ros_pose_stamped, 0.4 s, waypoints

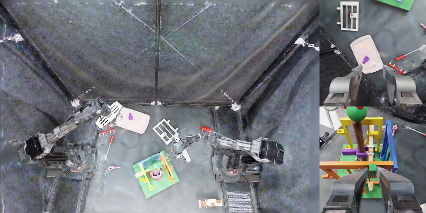R 8 -73 193, -37 73 -58, 89 45 0, 11. L 175 202 305, 13 -23 -97, -72 65 -25, 39. Camera -197 -1 1249, 44 -2 -90, 2 -100 3
right_pose: {position: {x: 0.0076, y: -0.0730, z: 0.1927}, orientation: {x: -0.464, y: -0.757, z: -0.241, w: 0.391}}
right_gripper: {position: 0.0114}
left_pose: {position: {x: 0.1747, y: 0.2024, z: 0.3047}, orientation: {x: -0.397, y: 0.908, z: -0.131, w: 0.016}}
left_gripper: {position: 0.0385}

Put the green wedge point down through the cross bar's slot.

right_pose: {position: {x: 0.0061, y: -0.0768, z: 0.1875}, orientation: {x: -0.465, y: -0.759, z: -0.236, w: 0.390}}
right_gripper: {position: 0.0000}
left_pose: {position: {x: 0.1747, y: 0.2024, z: 0.3046}, orientation: {x: -0.397, y: 0.908, z: -0.131, w: 0.015}}
left_gripper: {position: 0.0393}
